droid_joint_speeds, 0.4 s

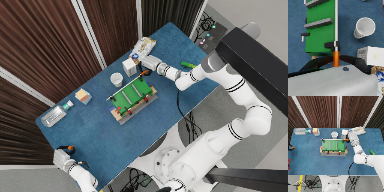R joints 102 -74 -20 -95 9 45 2, 521 -104 185, 0 49 -87, 100 -1 -1, 13, tips -9 82 127, -8 119 133, -15 88 81, -33 87 76, -52 92 73. L joints -19 -76 -44 -76 -177 -28 -134, 465 455 83, 28 -55 -79, 75 64 -18, 18, tips -7 78 136, -5 120 143, 6 89 89, 23 90 84, 42 97 82. Camera 139 207 1201, 26 -21 -94, -64 -77 0

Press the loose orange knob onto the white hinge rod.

[0.00, 0.00, 0.00, 0.00, 0.00, 0.00, 0.00, 1.00, 0.000, 0.000, 0.000, 0.000, 0.000, 0.000, 0.000, 0.000, 0.000, 0.000, 0.000, 0.000, 0.000, 0.000, 0.000, -0.06, 0.11, 0.09, 0.00, 0.03, 0.34, -0.44, 1.00, 0.000, 0.000, 0.000, 0.000, 0.000, 0.000, 0.000, 0.000, 0.000, 0.000, 0.000, 0.000, 0.000, 0.000, 0.000]
